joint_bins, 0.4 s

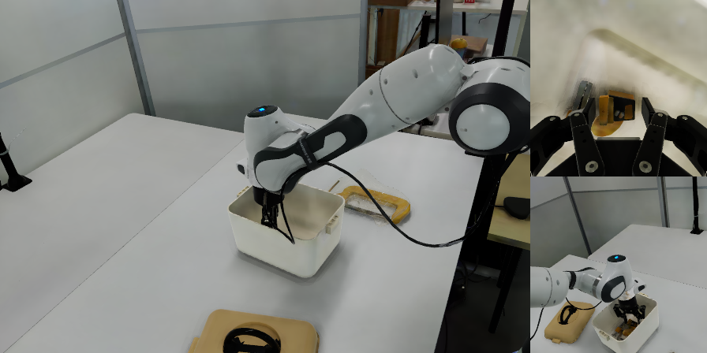R joints -3 25 3 -103 -1 128 -26, 647 5 35, -1 2 -100, 44 -90 -2, 60. Camera 138 710 787, 49 -67 -55, -83 -55 -7

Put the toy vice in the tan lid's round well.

128 128 128 127 128 129 128 173
